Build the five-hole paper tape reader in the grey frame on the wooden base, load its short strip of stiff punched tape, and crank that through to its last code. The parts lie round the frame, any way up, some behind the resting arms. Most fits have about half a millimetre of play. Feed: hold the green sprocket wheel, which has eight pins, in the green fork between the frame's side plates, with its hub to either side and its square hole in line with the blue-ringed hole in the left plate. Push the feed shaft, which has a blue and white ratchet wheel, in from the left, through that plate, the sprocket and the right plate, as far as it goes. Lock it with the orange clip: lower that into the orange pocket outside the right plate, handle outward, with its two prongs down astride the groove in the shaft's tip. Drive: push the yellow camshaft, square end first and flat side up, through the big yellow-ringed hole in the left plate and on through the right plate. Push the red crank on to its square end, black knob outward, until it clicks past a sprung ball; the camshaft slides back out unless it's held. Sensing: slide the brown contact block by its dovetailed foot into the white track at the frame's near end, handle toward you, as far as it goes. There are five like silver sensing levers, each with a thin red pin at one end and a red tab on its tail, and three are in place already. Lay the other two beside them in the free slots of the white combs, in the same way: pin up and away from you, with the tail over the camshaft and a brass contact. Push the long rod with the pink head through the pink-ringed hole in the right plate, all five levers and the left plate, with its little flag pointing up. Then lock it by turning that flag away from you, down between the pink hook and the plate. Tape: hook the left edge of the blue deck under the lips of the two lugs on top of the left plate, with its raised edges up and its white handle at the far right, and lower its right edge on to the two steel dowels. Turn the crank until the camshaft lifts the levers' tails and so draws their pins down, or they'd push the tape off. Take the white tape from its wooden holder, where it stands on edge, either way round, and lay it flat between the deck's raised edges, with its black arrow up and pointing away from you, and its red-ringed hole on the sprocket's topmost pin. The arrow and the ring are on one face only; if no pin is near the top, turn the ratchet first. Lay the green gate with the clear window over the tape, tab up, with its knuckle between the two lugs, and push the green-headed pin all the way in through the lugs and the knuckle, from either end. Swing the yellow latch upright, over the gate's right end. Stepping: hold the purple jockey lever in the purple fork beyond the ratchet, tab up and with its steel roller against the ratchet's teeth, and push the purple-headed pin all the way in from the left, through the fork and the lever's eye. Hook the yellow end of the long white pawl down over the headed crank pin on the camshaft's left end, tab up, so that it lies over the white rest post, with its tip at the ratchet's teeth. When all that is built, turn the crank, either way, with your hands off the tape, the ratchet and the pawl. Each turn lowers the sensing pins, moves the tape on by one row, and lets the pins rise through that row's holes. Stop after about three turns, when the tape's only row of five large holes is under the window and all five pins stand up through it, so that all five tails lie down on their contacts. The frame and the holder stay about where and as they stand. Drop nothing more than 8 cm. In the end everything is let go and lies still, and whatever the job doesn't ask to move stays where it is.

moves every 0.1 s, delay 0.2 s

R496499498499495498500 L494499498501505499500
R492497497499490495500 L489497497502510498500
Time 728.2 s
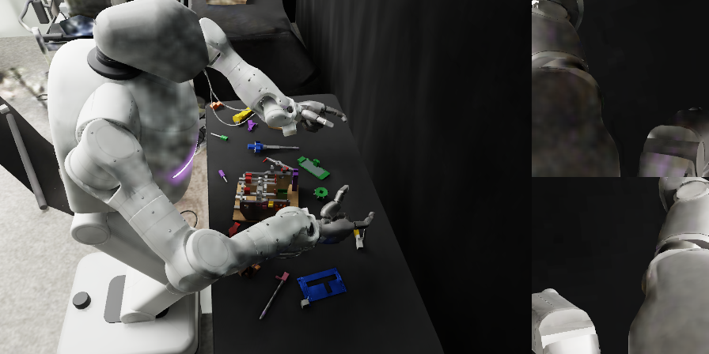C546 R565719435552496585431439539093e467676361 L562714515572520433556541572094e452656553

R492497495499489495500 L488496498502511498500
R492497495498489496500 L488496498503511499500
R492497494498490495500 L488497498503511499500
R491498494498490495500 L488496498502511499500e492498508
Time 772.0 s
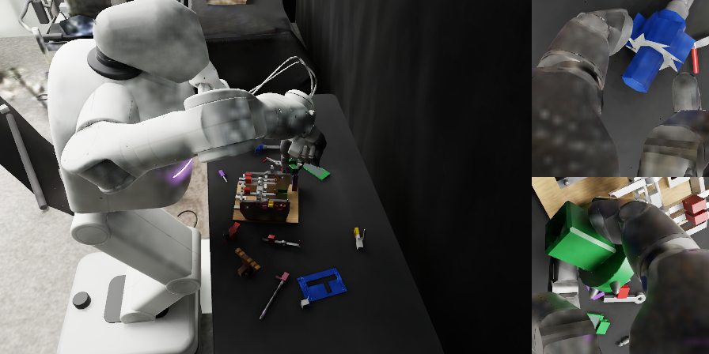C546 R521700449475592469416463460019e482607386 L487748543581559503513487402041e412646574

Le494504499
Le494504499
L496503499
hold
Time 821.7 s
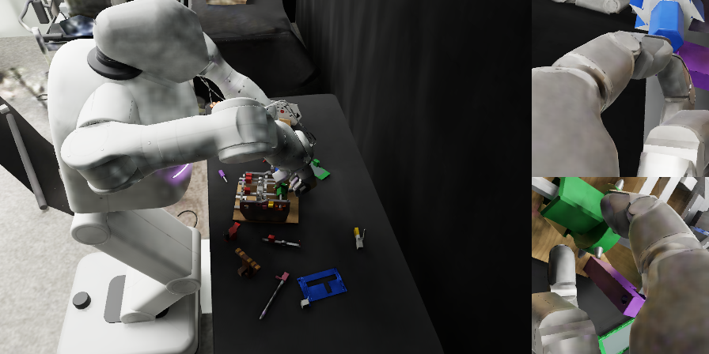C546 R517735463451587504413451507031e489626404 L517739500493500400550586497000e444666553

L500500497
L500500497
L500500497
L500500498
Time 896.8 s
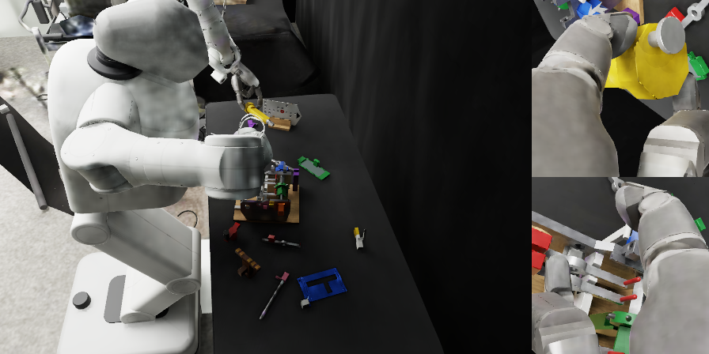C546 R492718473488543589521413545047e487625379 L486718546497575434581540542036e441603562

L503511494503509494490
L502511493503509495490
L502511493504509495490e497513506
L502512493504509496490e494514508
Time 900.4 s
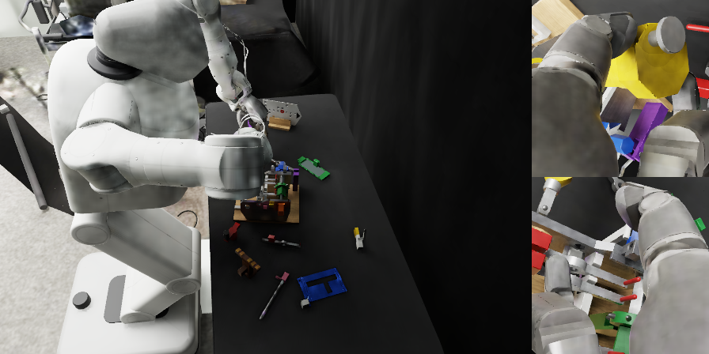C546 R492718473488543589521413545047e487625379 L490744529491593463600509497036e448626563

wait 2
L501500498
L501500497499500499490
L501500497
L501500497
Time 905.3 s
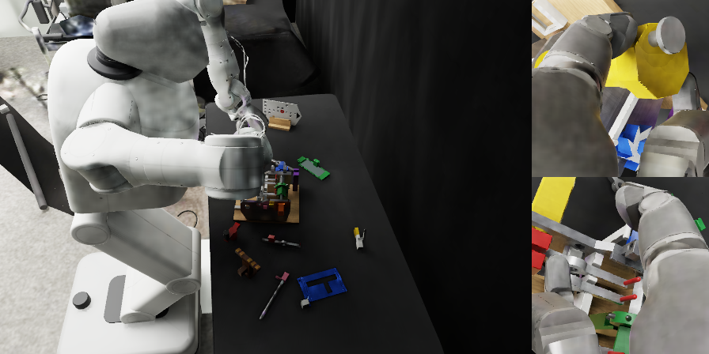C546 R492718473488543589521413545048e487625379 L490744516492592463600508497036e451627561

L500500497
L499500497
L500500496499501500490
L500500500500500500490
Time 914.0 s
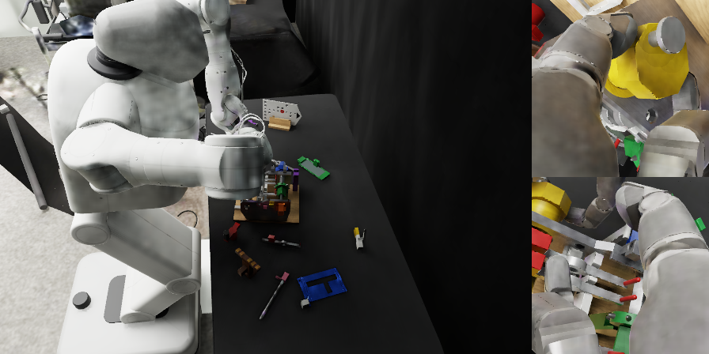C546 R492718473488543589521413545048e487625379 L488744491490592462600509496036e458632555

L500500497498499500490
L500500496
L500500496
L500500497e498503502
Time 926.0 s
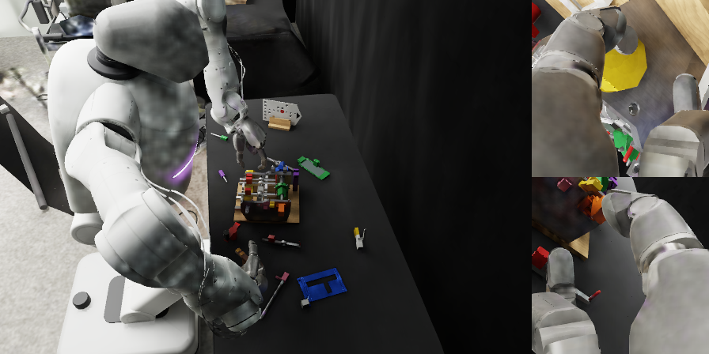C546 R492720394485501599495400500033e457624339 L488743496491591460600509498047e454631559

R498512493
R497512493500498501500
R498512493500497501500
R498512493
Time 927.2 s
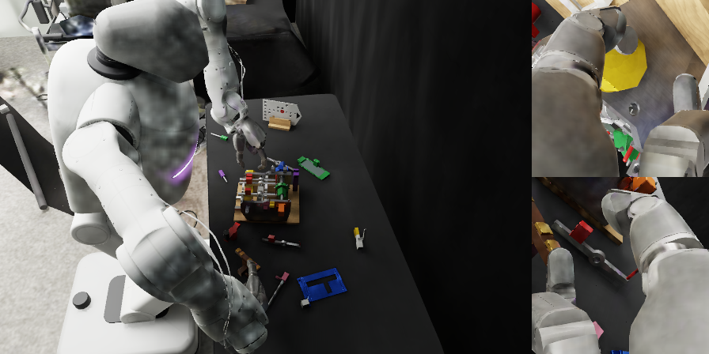C546 R491733388479500598498400500033e461635340 L488743496491591460600509498047e454631559

R499506500500499501500
R499506500
R499505501
R499505500500499501500
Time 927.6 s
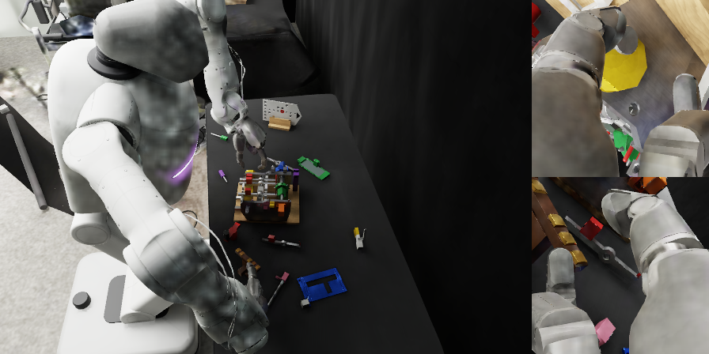C546 R490736388477500597499400500033e463637341 L488743496491591460600509498047e454631559

R499504500
R499504501
R500504500
R500503500
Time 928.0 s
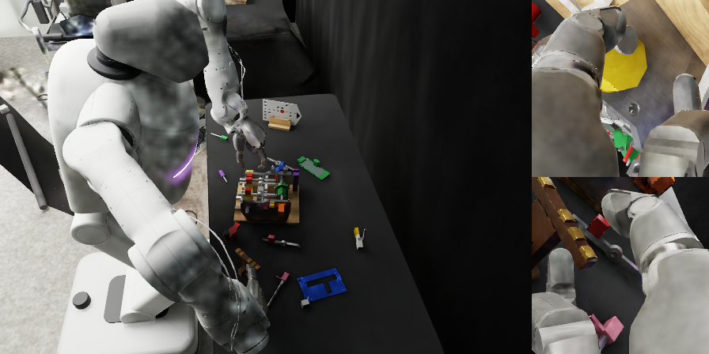C546 R490738389476500597500400500033e464639342 L488743496491591460600509498047e454631559

R499503500500499500500
R499503500
R499504500
R500504500500499501500
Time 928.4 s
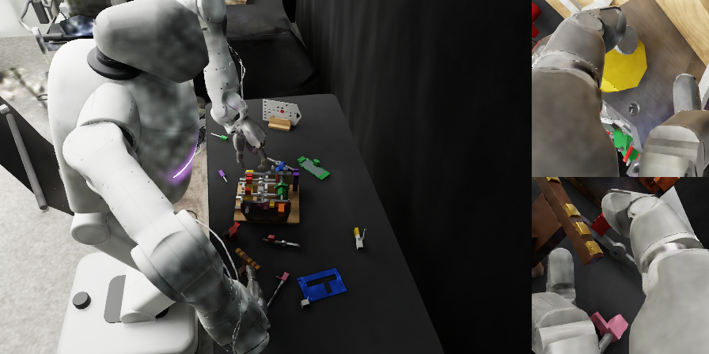C546 R490739388476500597500400500033e465641343 L488743496491591460600509498047e454631559

R499503500
R499503500
R499504500
R500502501
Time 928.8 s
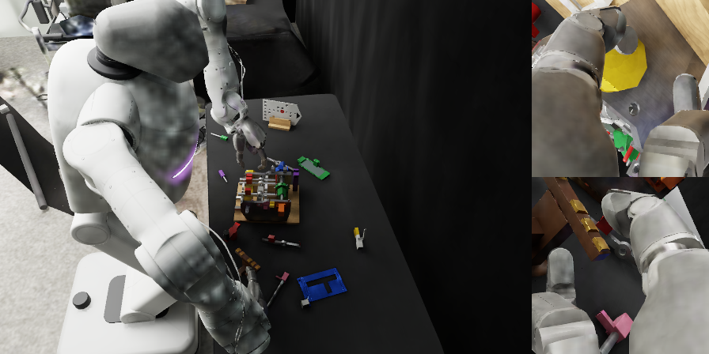C546 R490741388475500597500400500033e466642343 L488743496491591460600509498047e454631559

hold
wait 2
R504503501
R508505503
R508505503
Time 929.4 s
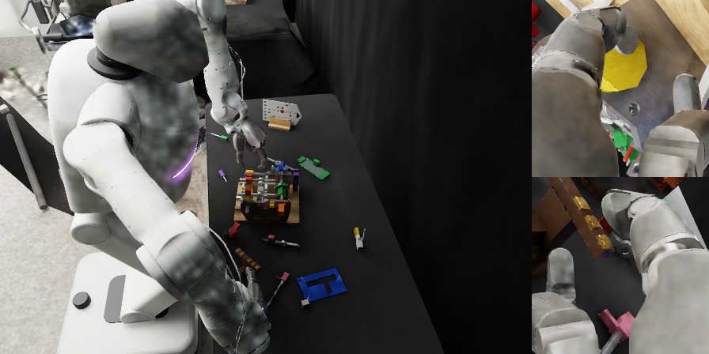C546 R491742389475500597500400500033e467643344 L488743496491591460600509498047e454631559

R508505503
R507505503
R505504502
R505504502500499500500
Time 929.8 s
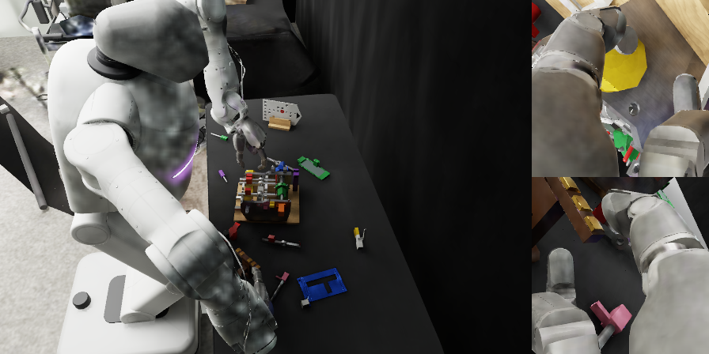C546 R494744390475500597500400500033e469645347 L488743496491591460600509498047e454631559

R503503501
R501501503
R501501505
R501502505500501499500e497502497
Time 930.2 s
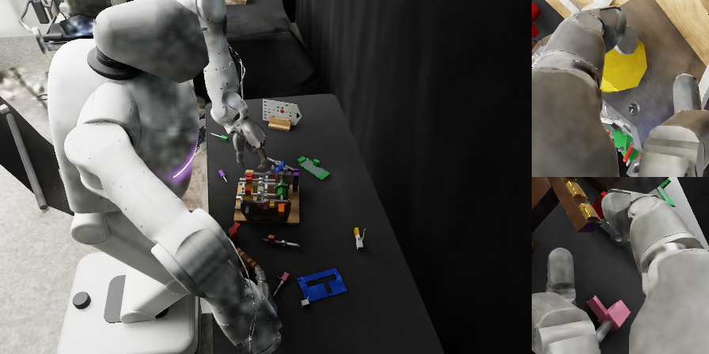C546 R496745391474500597500400500033e470647348 L488743496491591460600509498047e454631559

R501502504e497502497
R500502502
R501501503
R501501503
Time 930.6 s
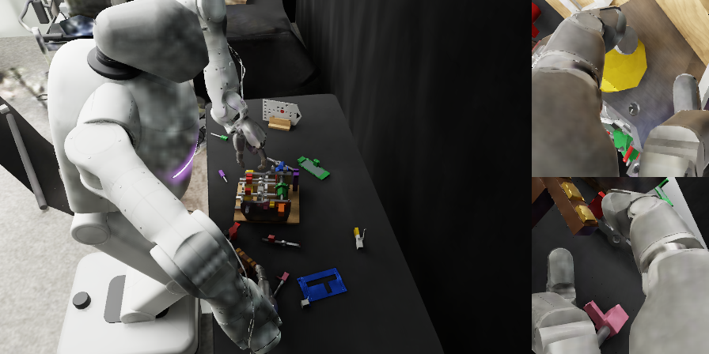C546 R496746393475500597499400500033e470647348 L488743496491591460600509498047e454631559

R501501503499500500500
R500501503
R499500503
R499500503
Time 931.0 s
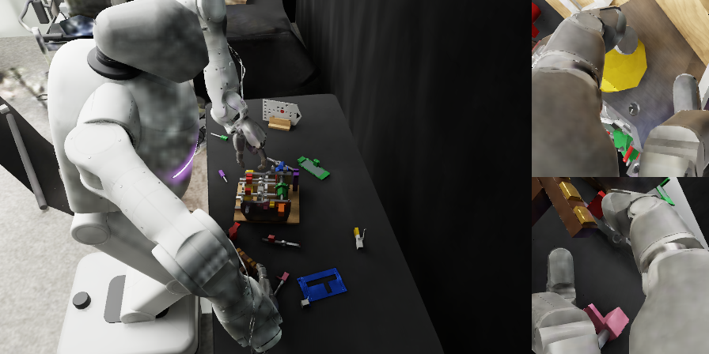C546 R497746394475501597499400501033e470647349 L488743496491591460600509498047e454631559

R500501503
R499501503
R499500504
R499500504
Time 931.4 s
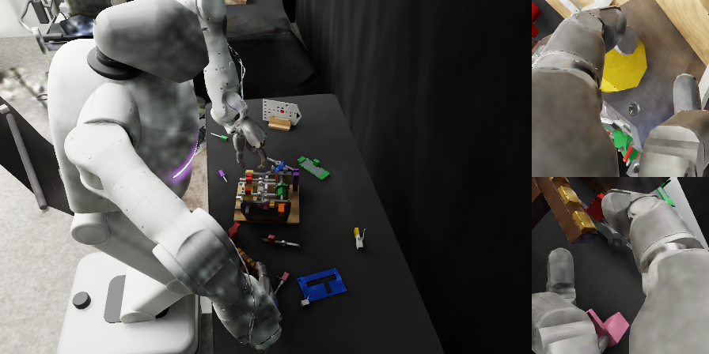C546 R497746396475501597499400501033e471647349 L488743496491591460600509498047e454631559

hold
hold
hold
R500500500500501500468
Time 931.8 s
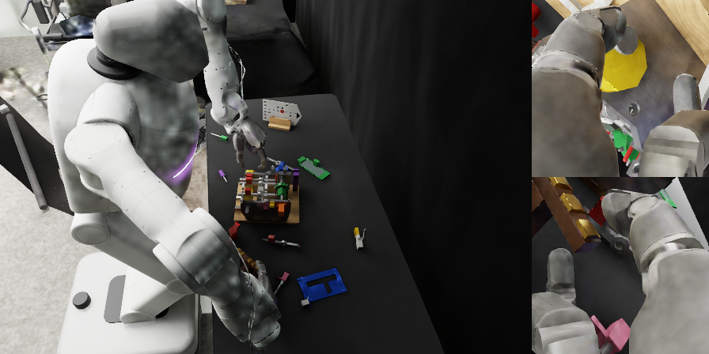C546 R496746396475501597499400501033e471647349 L488743496491591460600509498047e454631559

R500500500500501500468
R500501499499500500493
R499501499499499500493
R499501499500500500493
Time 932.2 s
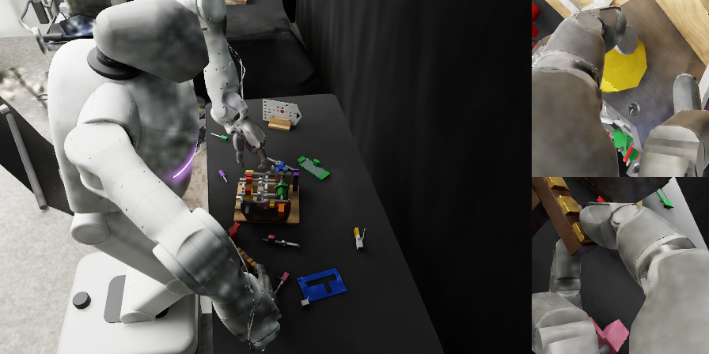C546 R497746397476500597499400500010e471647349 L488743496491591460600509498047e454631559

hold
hold
hold
hold
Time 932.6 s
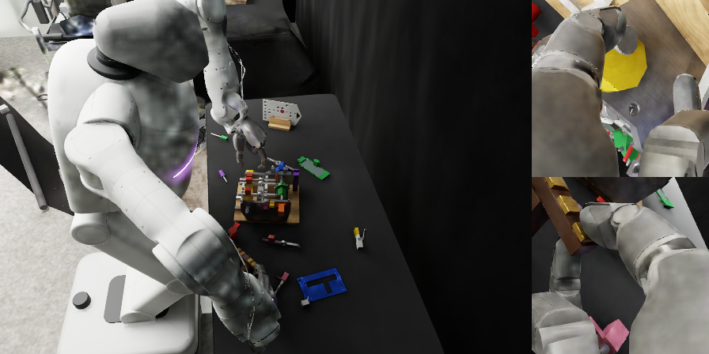C546 R497746397476500597499400500010e470646348 L488743496491591460600509498047e454631559

R499491500
R500481500
R502477499
R501477499
R500487500
R500496500
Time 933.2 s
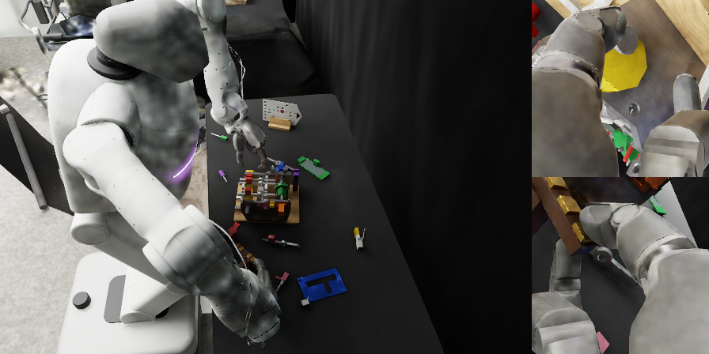C546 R496737397476501597499400500010e468641346 L488743496491591460600509498047e454631559

hold
hold
hold
hold
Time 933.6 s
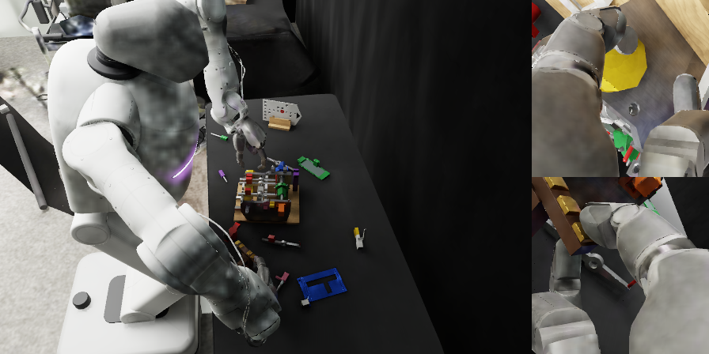C546 R496736397476501597499400500010e467638345 L488743496491591460600509498047e453631559

R503496502 L501498500499499501500
R507492505500501499493 L501495499498497503500
R509490506501502499493 L501494499497496504500
R508490505501502499493 L501494499497497503500
R508490505501502498493 L501494499498497503500
R508490505 L502494499498497503500
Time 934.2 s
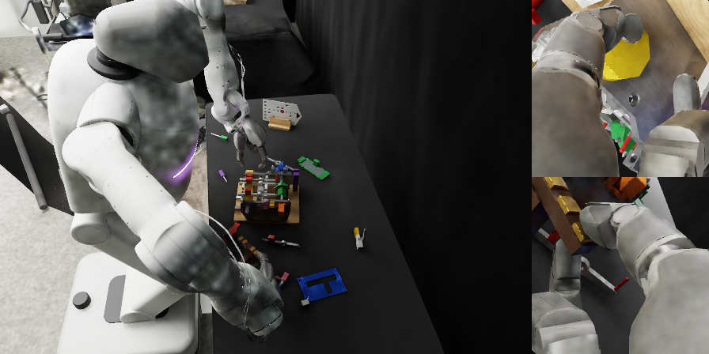C546 R499732399478500598498400500010e467636344 L489741496489589457599513502047e452630560

R508490505501502499493 L502494499497497503500
R506493504 L501496500498498503500
R505493505500501499493 L501496500498498502500
R507491506501502499493 L501495499498497503500
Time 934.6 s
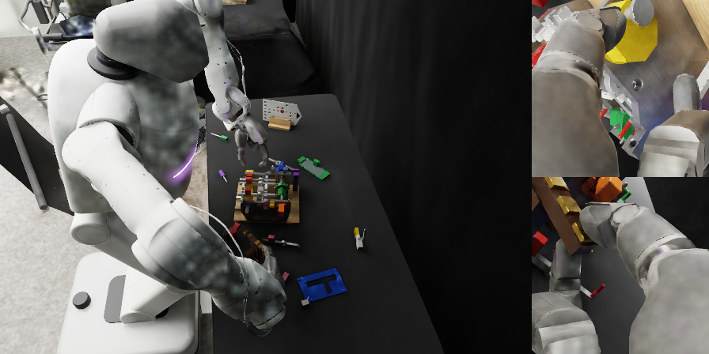C546 R502729401480499598496400499010e466634344 L489739495487588454598518505047e451630561

R508490506501502499493 L501495499498497504500
R507490506501502498493 L502495499497497503500
R508490507501502498493 L501495498497497503500
R508490507501503499493 L501495498497497503500
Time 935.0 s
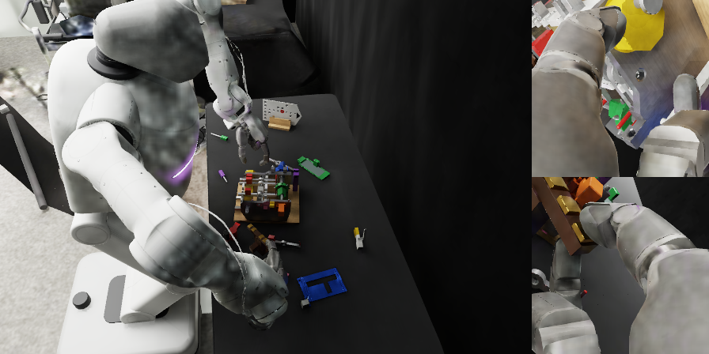C546 R505724403483499598494400498010e465632344 L490736495485585450597523509047e449629562

R508490506501502499493 L501495499497497503500
R506492504501501499493 L501496500498498503500
R505492505501502499493 L501496499498498503489
R506491507501503499493 L501496499497497503489
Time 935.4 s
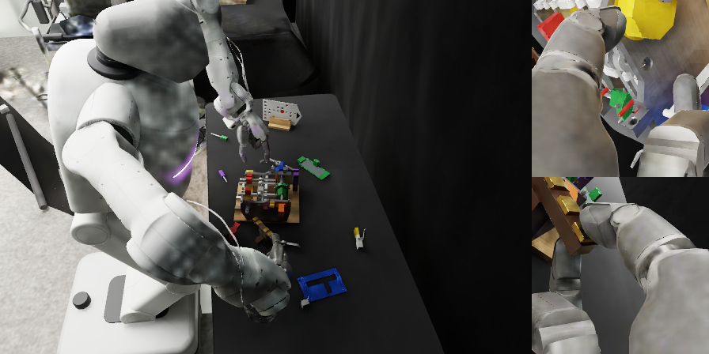C546 R508721406486498599493400497010e465630343 L490735495483583446595527512047e448629563

R507491507501503498493 L501495499497497503500
R507491507501502498493 L501495499498498503500
R508490507502502499493 L501496499497498503500
R508490507501503499493 L501496498497497503500
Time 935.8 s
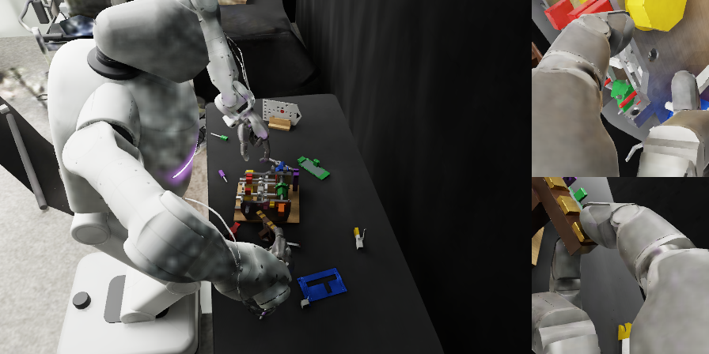C546 R511717409490497599490401496010e464628343 L491732494481580442593533514038e447628564

R507490508501503499493 L501496499497497504500
R505493505 L501497499498498503500
R505494505501502499493 L501497500498498502500
R507492507501503499493 L501496499497497503500
